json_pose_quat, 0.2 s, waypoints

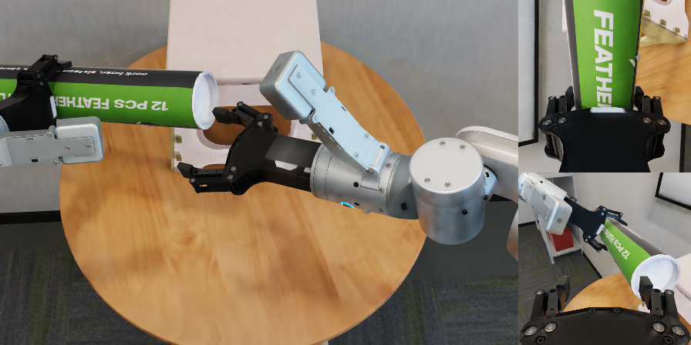R 513 64 299, 41 85 -32, 90 -43 0, 70. L 630 261 226, 77 -32 -55, -60 -6 -80, 67. Camera 157 4 859, 50 1 -87, 1 -100 -1
{"right": {"position": [0.513, 0.064, 0.299], "rotation": [0.310, -0.687, -0.434, -0.494], "gripper": 0.070}, "left": {"position": [0.630, 0.261, 0.226], "rotation": [0.202, -0.588, 0.656, -0.428], "gripper": 0.067}}

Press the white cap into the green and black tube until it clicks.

{"right": {"position": [0.506, 0.049, 0.305], "rotation": [0.307, -0.689, -0.431, -0.496], "gripper": 0.071}, "left": {"position": [0.629, 0.225, 0.252], "rotation": [0.212, -0.602, 0.658, -0.399], "gripper": 0.026}}
